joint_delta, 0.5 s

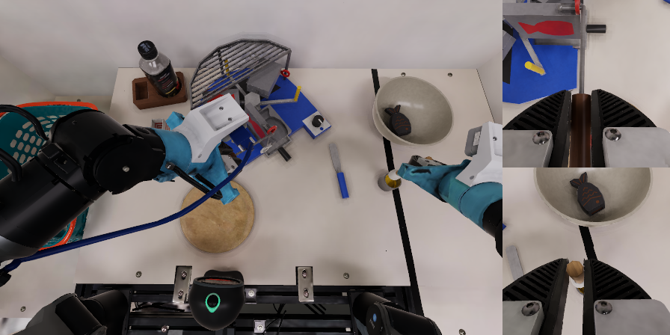R joints -17 61 -41 2 36 -2, 290 -361 154, 61 -16 -77, -25 -97 0, 12. L joints -39 89 -75 -10 53 20, 293 17 174, 30 -40 -87, -81 -59 0, 15. Camera 145 -25 588, 30 0 -95, 1 -100 0

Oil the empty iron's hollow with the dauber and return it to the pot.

R571546422619547369488 L500500500500500500485
